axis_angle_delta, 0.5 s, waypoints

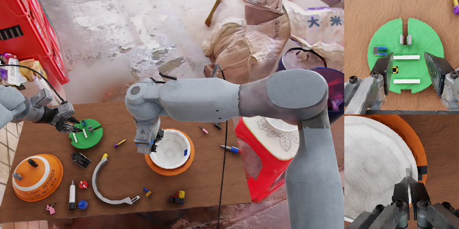R 439 80 576, 0 0 -100, 19 98 0, 4. L 552 371 549, 17 -39 -91, -92 -40 0, 39. Camera 103 31 1381, 50 -4 -87, -8 -100 0

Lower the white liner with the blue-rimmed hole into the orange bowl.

right position: -0.2 0.1 -1.1; rotation: 0.00 0.00 1.00 1.0; gripper: 0.0
left position: 0.1 0.0 0.1; rotation: -0.31 -0.92 -0.24 0.2; gripper: 4.0
